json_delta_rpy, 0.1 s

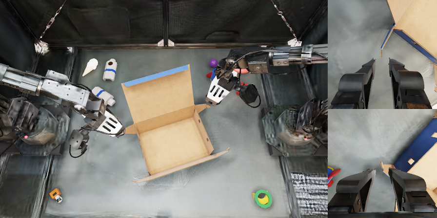R 88 -173 105, -10 9 -99, -82 55 13, 22. L -28 168 102, -4 -17 -98, -57 -81 16, 20. Camera -295 -15 828, 43 2 -90, 1 -100 -2

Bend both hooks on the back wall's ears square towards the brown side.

{"right": {"position": {"x": -1.1, "y": 0.5, "z": -7.5}, "rotation": {"roll": 0.2, "pitch": -0.2, "yaw": 0.1}, "grip": 0.37}, "left": {"position": {"x": -0.2, "y": -1.3, "z": -7.0}, "rotation": {"roll": 0.0, "pitch": -0.3, "yaw": -0.1}, "grip": 0.32}}
